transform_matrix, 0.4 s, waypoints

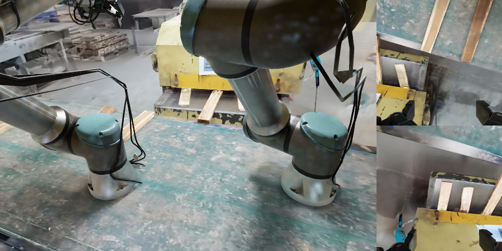R 365 -324 402, 47 -1 -88, 3 100 0, 88. L 367 366 419, 49 -1 -87, -2 100 -2, 88. Camera -570 -5 560, 85 8 -51, 7 -100 -4
right matrix: -0.881 0.025 0.472 0.365 0.025 1.000 -0.008 -0.324 -0.472 0.005 -0.881 0.402; gripper: 0.088
left matrix: -0.870 -0.020 0.493 0.367 -0.029 1.000 -0.011 0.366 -0.493 -0.024 -0.870 0.419; gripper: 0.088

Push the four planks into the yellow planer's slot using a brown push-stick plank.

right matrix: -0.903 0.091 0.420 0.336 0.088 0.996 -0.028 -0.172 -0.421 0.012 -0.907 0.338
